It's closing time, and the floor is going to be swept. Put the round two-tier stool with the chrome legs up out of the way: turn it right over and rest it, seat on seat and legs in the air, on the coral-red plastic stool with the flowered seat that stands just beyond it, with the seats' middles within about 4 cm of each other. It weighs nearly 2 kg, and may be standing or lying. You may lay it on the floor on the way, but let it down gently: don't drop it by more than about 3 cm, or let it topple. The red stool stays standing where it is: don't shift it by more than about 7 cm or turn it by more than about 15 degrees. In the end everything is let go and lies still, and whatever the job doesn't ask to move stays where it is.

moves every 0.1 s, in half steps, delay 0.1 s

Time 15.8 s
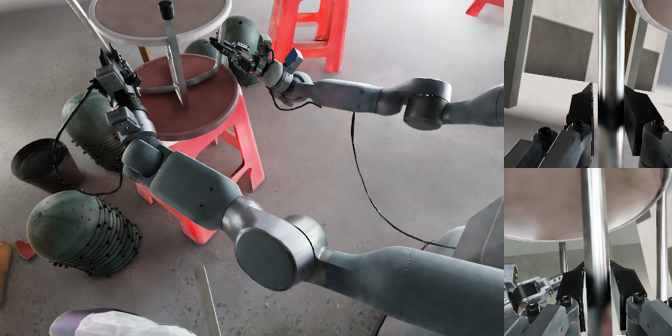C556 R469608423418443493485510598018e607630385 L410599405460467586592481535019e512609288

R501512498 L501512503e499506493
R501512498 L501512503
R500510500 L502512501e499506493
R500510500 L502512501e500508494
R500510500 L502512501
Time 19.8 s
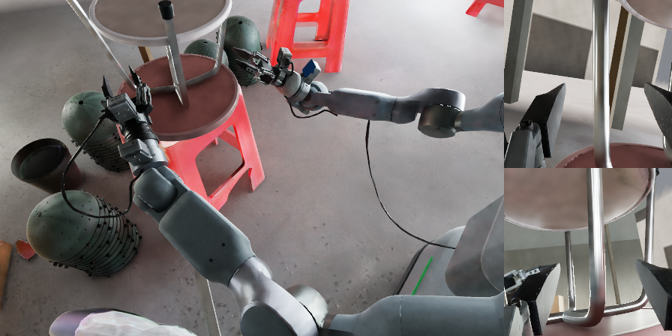C556 R483619424417444492484508598061e620638385 L418606391460468586592481535060e514625264

hold
hold
hold
hold
hold
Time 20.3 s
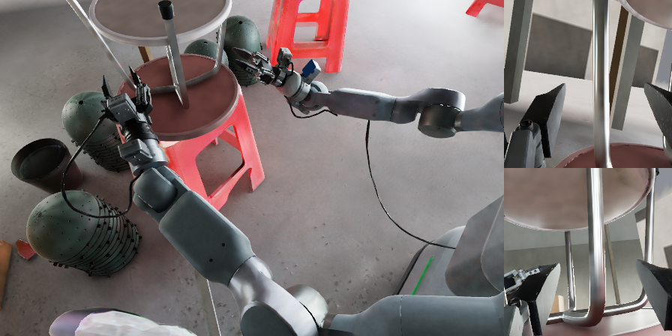C556 R483619424417444492484508598061e620638385 L418606391460468586592481535060e514625264

done
